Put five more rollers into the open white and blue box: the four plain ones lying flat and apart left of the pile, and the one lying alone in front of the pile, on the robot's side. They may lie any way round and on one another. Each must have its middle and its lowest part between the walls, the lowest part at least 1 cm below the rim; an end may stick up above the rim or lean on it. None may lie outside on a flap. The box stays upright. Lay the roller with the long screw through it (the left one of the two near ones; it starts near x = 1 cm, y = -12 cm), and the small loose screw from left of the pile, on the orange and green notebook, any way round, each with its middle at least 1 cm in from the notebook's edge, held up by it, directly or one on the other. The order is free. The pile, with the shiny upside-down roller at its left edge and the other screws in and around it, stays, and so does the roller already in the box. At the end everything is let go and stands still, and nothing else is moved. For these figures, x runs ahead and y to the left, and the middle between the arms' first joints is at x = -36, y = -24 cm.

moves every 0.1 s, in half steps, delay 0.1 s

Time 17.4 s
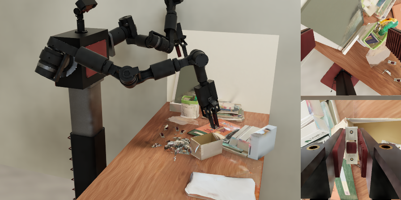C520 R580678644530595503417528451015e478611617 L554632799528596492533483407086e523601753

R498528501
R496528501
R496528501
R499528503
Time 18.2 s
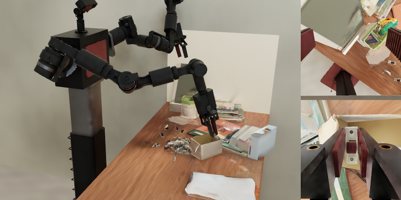C520 R578690644530595504417528451015e477616616 L554632799528596492533483407086e523601753

R498528501
R500528500
R500528500
R498528501
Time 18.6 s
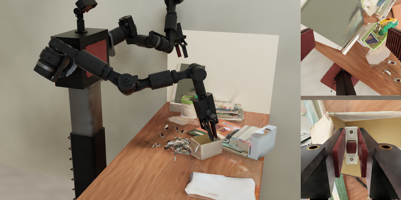C520 R579695645530595504417528451015e476619617 L554632799528596492533483407086e523601753

R498528501
R499528498
R499528498
R500528500
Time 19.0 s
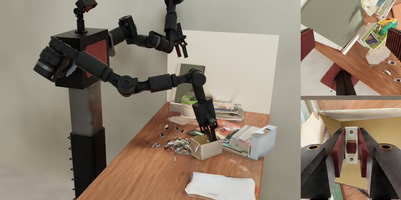C520 R579700645530595504417528451015e475620617 L554632799528596492533483407086e523601753

R500528500
R500528500
R498524501
R498518501
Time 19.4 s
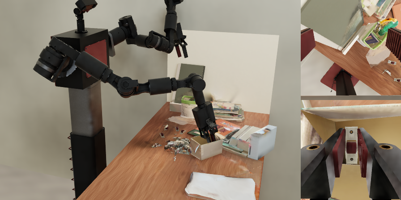C520 R579706645530595504417528451015e474622618 L554632799528596492533483407086e523601753

R500508500500500500514
R500502500500500500513
R500488500500500500510
R498478501
